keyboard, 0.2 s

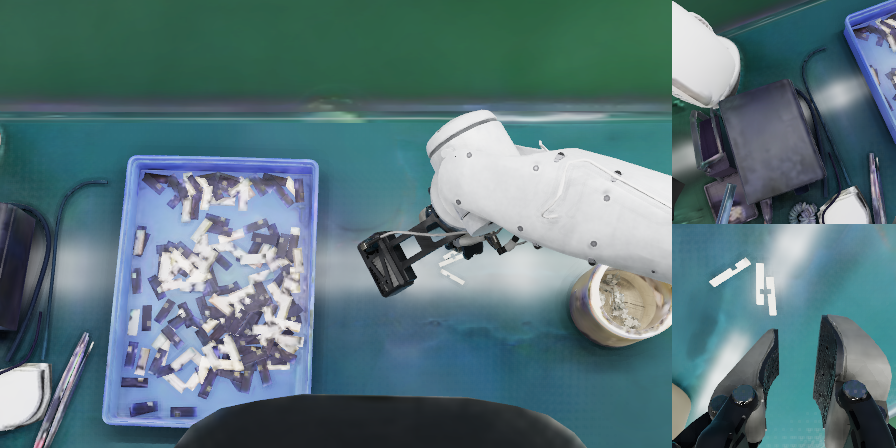R 139 923 235, 0 100 1, -46 -1 89, 20. L -448 691 175, 32 57 76, 93 -2 -38, 120. Camera 984, 0 97 26, 100 0 0

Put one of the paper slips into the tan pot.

R> d18 f23 s2 x1
